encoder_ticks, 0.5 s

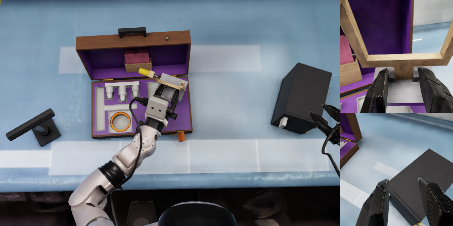R joints 0 -78 -30 8 51 39 55, 300 -317 216, 78 42 -47, 47 -88 -1, 32. L joints -37 34 -48 3 -49 -1 26, 399 30 109, 92 -37 -16, -36 -93 5, 34. Camera 98 33 940, 27 0 -96, 0 -100 0
2047,1162,1704,2141,2633,2488,2670,32,1623,2430,1498,2078,1495,2041,2342,34

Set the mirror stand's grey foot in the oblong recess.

2047,1162,1704,2141,2633,2488,2670,33,1616,2294,1542,2129,1518,2093,2601,0
